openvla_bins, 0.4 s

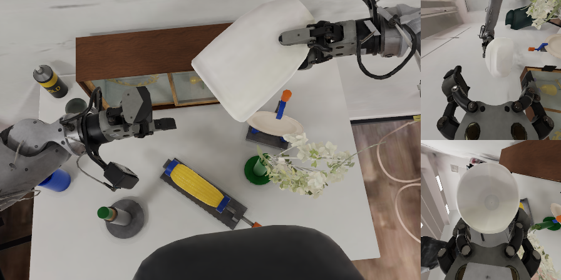R 131 -161 610, -95 5 32, 32 5 94, 88. L -77 -48 623, 97 -22 -13, 18 23 96, 120. Camera 975, 0 -28 -96

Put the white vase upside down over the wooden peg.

108 134 130 110 112 124 101 128 128 128 128 128 128 254
